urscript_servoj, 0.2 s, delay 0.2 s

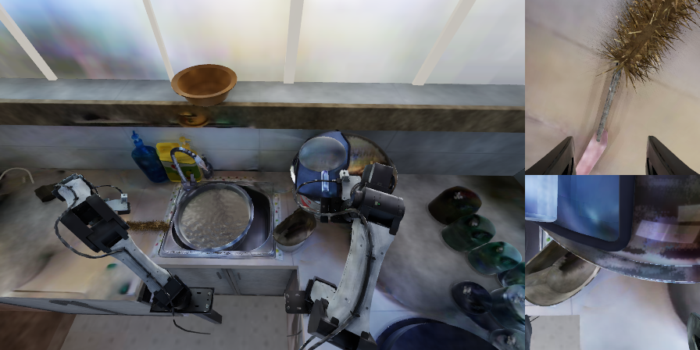R joints -22 64 91 -92 -11 -19, 196 -273 314, 47 2 -88, 0 -100 -2, 98. L joints 51 126 107 -71 -3 114, 259 569 75, -5 3 -100, -89 -46 3, 46. Camera -122 -49 887, 62 1 -79, 2 -100 0
servoj([-0.3840, 1.1168, 1.5941, -1.5982, -0.1948, -0.3293]) # right
rq_move(0) # right
servoj([0.8969, 2.2030, 1.8753, -1.2470, -0.0586, 1.9885]) # left
rq_move(136) # left

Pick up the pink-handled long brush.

servoj([0.9044, 2.2297, 1.9155, -1.2482, -0.0670, 2.0054]) # left
rq_move(137) # left
